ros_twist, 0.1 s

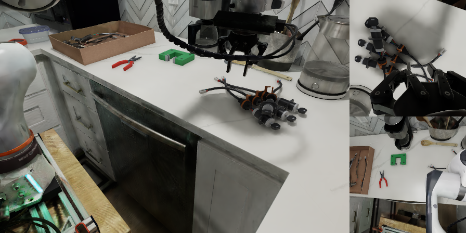R 597 -259 110, -1 2 -100, -34 94 2, 42. Camera 37 -607 392, 54 61 -58, 75 -67 -2

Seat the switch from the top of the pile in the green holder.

twist: {linear: {x: 0.023, y: -0.129, z: -0.010}, angular: {x: 0.00, y: 0.00, z: 0.00}}
gripper: {position: 0.042}
